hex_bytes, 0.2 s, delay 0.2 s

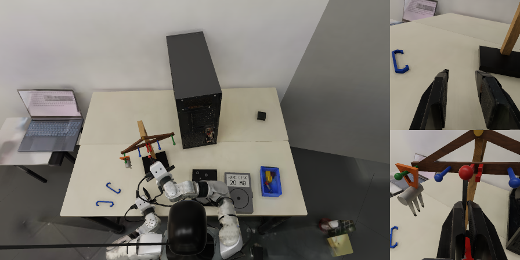R -197 865 393, -55 11 83, 83 -8 56, 4. L -288 1083 338, -47 13 87, 87 -9 48, 28. Camera 1147, -2 85 53, 100 3 0

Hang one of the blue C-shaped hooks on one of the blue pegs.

800800800800800800FFF7E57498968F96927E1A95
